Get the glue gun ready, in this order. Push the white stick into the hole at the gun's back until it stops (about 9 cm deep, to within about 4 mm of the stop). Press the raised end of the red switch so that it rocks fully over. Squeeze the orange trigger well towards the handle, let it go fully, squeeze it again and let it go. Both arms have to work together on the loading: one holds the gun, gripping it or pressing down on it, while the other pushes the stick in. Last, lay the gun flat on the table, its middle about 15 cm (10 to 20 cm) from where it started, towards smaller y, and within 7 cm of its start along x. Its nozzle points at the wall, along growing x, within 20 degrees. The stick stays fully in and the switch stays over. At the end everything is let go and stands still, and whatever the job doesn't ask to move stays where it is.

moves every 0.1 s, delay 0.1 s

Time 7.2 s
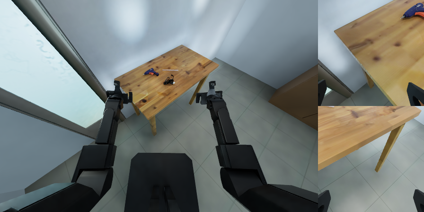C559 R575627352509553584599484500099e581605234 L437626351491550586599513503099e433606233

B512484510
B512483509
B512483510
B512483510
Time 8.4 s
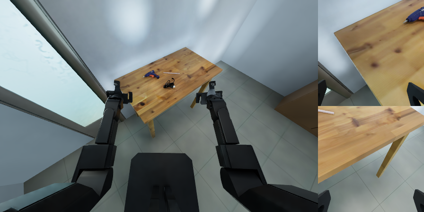C559 R575627352509553584599484500099e581605234 L437626351491550586599513503099e433606233

B512484509
B512484509
B512484509
B513484510
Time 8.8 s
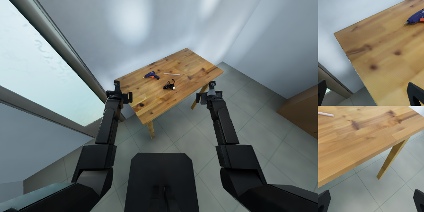C559 R575627352509553584599484500099e581605234 L437626351491550586599513503099e433606233

B513483510
B513483510
B512483509
B512483509
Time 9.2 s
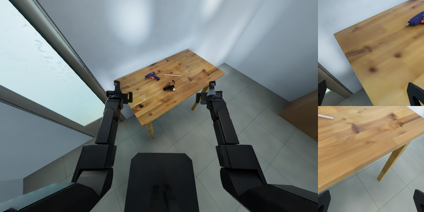C559 R575627352509553584599484500099e581605234 L437626351491550586599513503099e433606233

B512483510
B512484510
B512484510
B512484510
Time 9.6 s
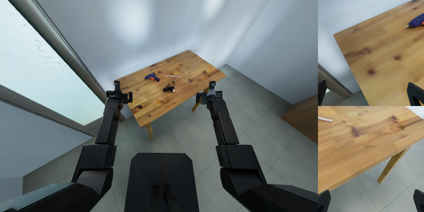C559 R575627352509553584599484500099e581605234 L437626351491550586599513503099e433606233

B512484509
B512483509
B513483510
B513483510
